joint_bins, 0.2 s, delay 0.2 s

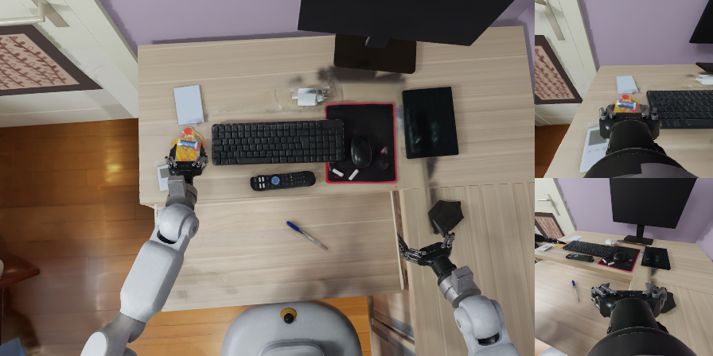R joints -109 41 53 125 47 -35 -5, 411 -340 182, 77 21 -61, 26 -96 0, 102. L joints 38 -47 14 -81 -66 24 -25, 702 268 101, 82 -5 -57, -6 -100 0, 74. Camera 368 62 1509, 15 -1 -99, -8 -100 0

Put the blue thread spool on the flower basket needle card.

128 128 128 128 128 128 128 255 130 131 127 121 125 130 125 189
